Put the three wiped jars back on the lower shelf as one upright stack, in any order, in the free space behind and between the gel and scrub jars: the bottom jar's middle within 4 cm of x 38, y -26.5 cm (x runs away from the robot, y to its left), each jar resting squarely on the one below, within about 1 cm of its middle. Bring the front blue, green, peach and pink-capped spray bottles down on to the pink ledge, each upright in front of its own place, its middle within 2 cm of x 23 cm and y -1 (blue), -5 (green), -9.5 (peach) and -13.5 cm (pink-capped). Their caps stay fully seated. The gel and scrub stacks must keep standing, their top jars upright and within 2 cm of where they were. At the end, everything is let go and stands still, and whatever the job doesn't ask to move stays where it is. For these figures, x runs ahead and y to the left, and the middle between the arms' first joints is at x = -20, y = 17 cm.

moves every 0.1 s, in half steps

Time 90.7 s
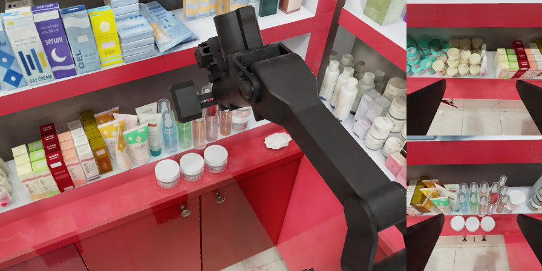C547 R502613382471565571593500538086 L394616335466566567590503543086

R494516501500502500479
R489532500497502499480
R475568502497506499493
R464598503497510499507
R453626503496512500500
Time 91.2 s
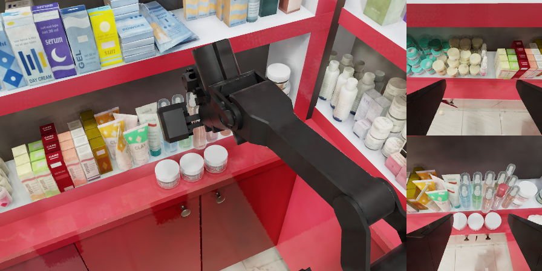C547 R496628383475566571594499534065 L394616335466566567590503543086

R451636502496512500500
R449640503495512498500
R449640503495514498500
R451634502496512500500
R452630501496512500500
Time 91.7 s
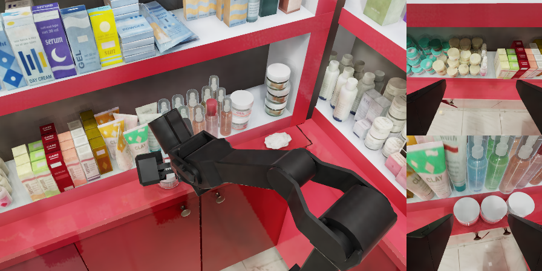C547 R484662383484569570597499524065 L394616335466566567590503543086

R461608502497510499500
R469586503497508499500
R479556503
R487536501500504500500
R494516501
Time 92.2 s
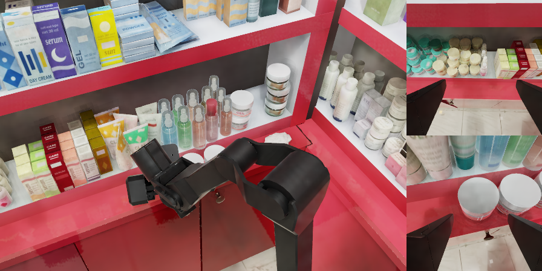C547 R478679383488570570598498519065 L394616335466566567590503543086

R497506499
hold
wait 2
R498508510
R496518517498504501500
R492520527499506503500
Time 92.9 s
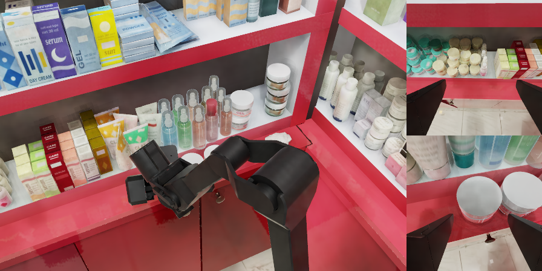C547 R477682385489570570599498517065 L394616335466566567590503543086

R490520533501508502500
R490510533
R491504528
R491500524
R490500522
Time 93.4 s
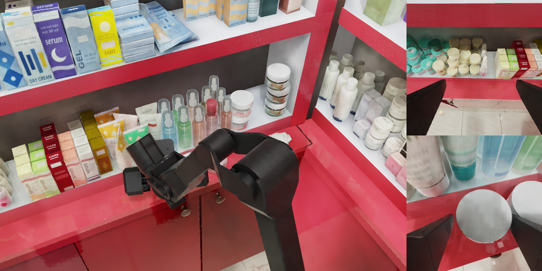C547 R475684392491570571599499514065 L394616335466566567590503543086

R495500513500500500483
R499502503499500498483
R499502498497500499490
R499500498500500500492
R502492495500500500492
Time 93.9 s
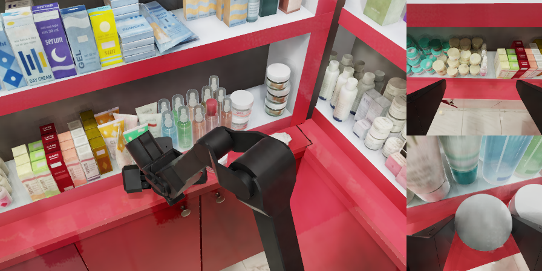C547 R475684393491570571599499514056 L394616335466566567590503543086

R505486487500498500492
R503464486500492500490
R501450488500488500490
R501444493500484500490
R500446496502482499490
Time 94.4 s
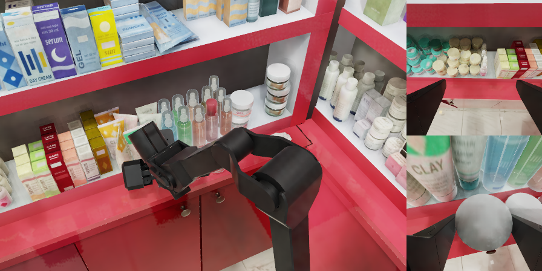C547 R475674391485571569598499522055 L394616335466566567590503543086

R498460496503484501490
R499474498500490500490
R500488500
R500494500
hold
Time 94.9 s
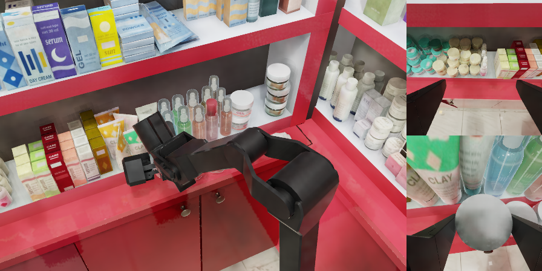C547 R475670390481571568596499528055 L394616335466566567590503543086

hold
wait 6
R510498509
R524498516
R550500530
R568500540502500499490
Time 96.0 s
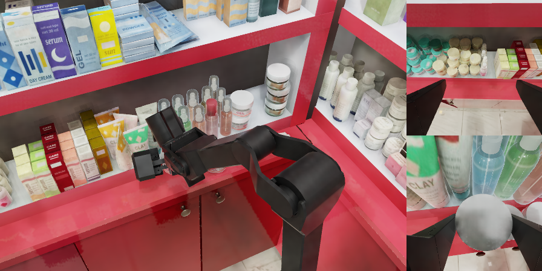C547 R482669395481571568596499528055 L394616335466566567590503543086

R563504538
R548506529
R524512516
R510522507
R500516500500498500515
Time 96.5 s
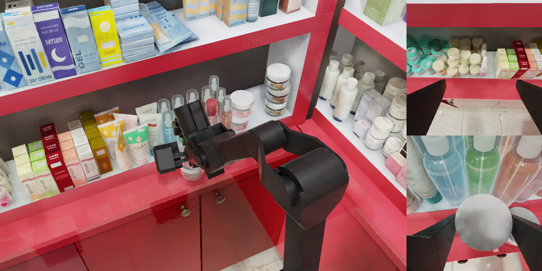C547 R490672400481570569596499528057 L394616335466566567590503543086

R500508500500500500515
R502502499500500500511
hold
R499504498
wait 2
R504502485
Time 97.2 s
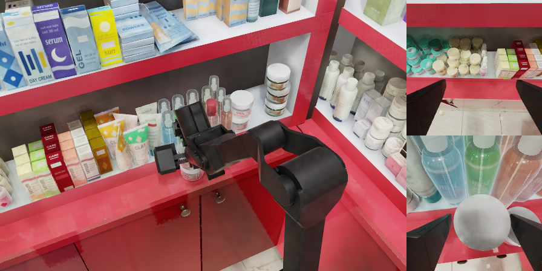C547 R491672399481570569596499528070 L394616335466566567590503543086

R509500470
R515500450
R520500441
R527506462500494500500
R533510486500486500500
